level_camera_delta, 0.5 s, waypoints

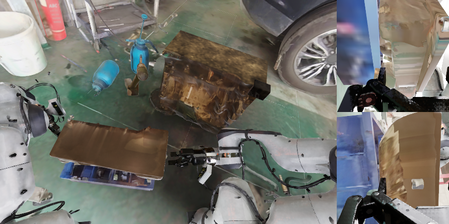R 106 751 278, -99 1 -10, -2 -100 7, 88. L -413 759 377, 82 -5 -58, -2 -100 7, 87. Camera 920, 11 80 59, 99 -14 0

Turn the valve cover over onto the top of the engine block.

R459504498500501500499 L536497474500499500501
